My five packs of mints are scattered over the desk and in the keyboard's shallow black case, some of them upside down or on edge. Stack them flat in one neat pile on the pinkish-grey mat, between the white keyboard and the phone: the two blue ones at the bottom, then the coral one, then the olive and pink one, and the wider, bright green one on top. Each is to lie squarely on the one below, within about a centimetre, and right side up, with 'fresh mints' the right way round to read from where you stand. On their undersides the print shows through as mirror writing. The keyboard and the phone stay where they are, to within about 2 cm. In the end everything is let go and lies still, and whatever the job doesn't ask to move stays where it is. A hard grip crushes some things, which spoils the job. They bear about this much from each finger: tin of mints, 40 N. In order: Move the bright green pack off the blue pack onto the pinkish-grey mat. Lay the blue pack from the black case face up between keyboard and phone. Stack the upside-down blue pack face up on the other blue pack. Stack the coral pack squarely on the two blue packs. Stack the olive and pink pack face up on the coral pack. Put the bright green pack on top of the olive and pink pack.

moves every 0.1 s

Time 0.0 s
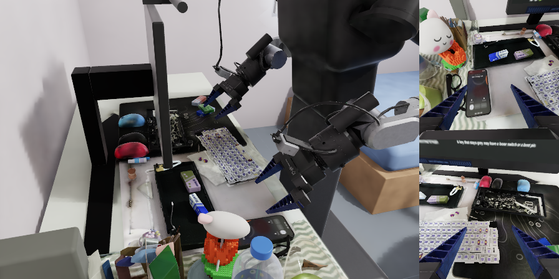C531 R499619494425559471463498593104e609554537 L528622387422562495492498600103e643555398

R499502515502500495495
R499505530504499490500
R496502529505499492500
R496501528505499492500
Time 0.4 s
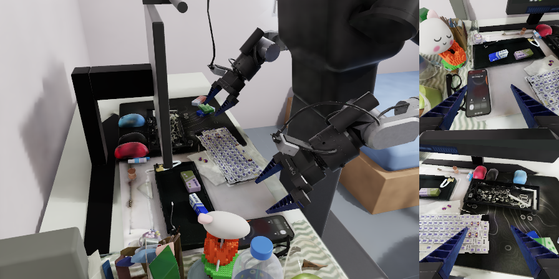C531 R499621504433570474462499593100e602551547 L528622387422562495492498600103e643555398

R497502532505499489500
R495501536506499489500
R495500536506499490500
R496502538506499489500
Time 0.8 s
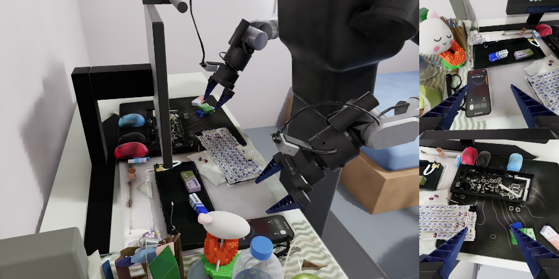C531 R499622518447582477461500592100e591545560 L528622387422562495492498600103e643555398

R496502538506499489500
R495503538506499489500
R496504538506499489500
R496504536506500490500
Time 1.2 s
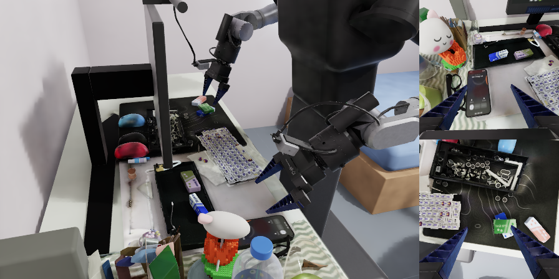C531 R499623533462591483459500591100e578537569 L528622387422562495492498600103e643555398

R497505528506500488500
R497506522506499487500
R497503512504499493500
R498505510
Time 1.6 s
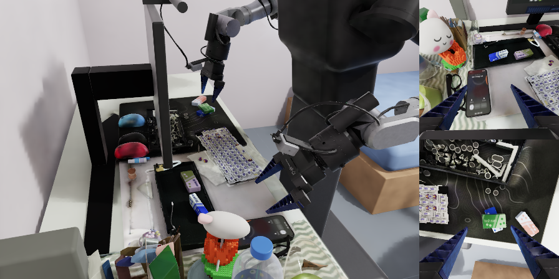C531 R498625540474596488458500591100e568534573 L528622387422562495492498600103e643555398

R500507511
R500507511
R501504506
R501505503
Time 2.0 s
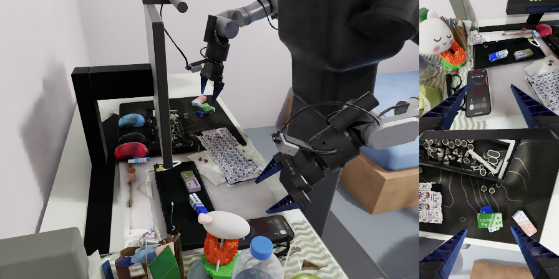C531 R498627543474596489458499591100e568534573 L528622387422562495492498600103e643555398

R500506503
R500507503
R499506502
R500506502
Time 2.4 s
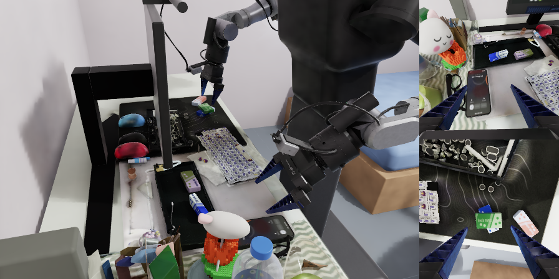C531 R497629544475596489458500591100e568535572 L528622387422562495492498600103e643555398

R499506502
R500505502
R500502501
hold
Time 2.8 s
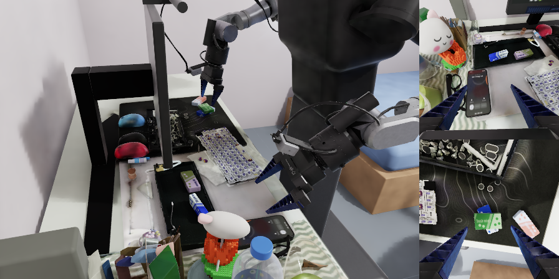C531 R497631545475596489458500591100e568536572 L528622387422562495492498600103e643555398

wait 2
R500508498
R499516496500499499500
R499519496499500499487
R498518498500500500487
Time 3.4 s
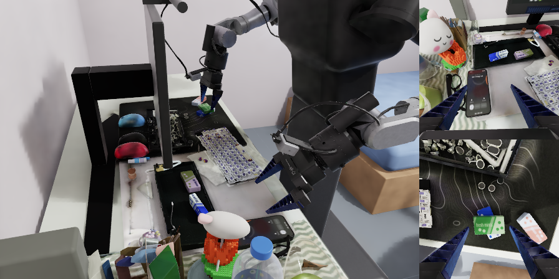C531 R497636544475596488458500591091e567540571 L528622387422562495492498600103e643555398

R500511499500500500460
R499503499500500500460
R499500500500500500460
R500500500500500500460
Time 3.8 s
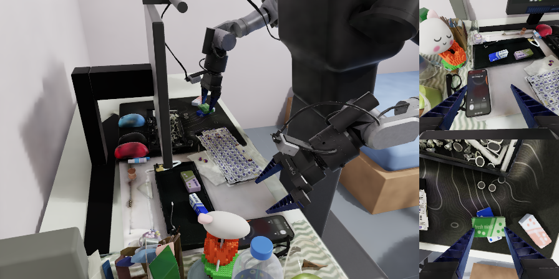C531 R497638544475596488458500591066e567541570 L528622387422562495492498600103e643555398

R501500501500500500460
R501500500500500500460
R501492501 L489503502497507497460
R502483501 L478507505495514494460
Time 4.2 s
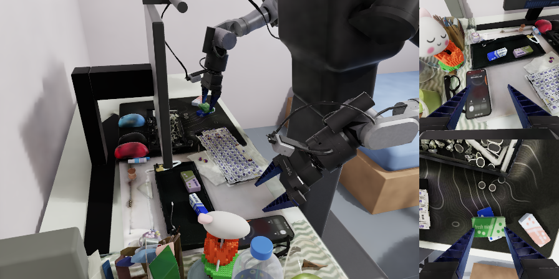C531 R497636544475596488458500591066e567540571 L525624388424565499499501600080e640557393

R500480495500498500490 L470504505494517494460e470526451
R499481488500495500490 L471505504493517494474e465523451
R496487479500494500490 L471504504493517494486
R495493474500493500490 L471504504493517493500
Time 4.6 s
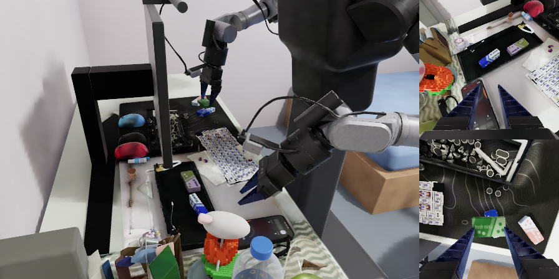C531 R496630538476596487452500588066e565538572 L514626390432572510524509597044e625567375

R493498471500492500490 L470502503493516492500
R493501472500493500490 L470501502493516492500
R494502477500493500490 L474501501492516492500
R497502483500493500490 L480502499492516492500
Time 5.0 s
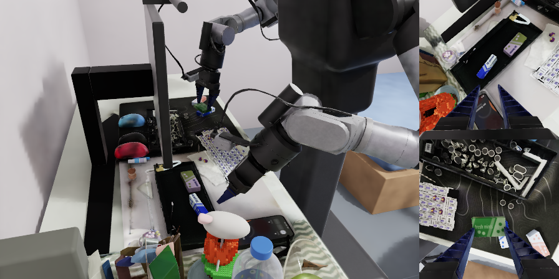C531 R493630528477596484443500582066e558542570 L504627391444581517547514587044e603570362

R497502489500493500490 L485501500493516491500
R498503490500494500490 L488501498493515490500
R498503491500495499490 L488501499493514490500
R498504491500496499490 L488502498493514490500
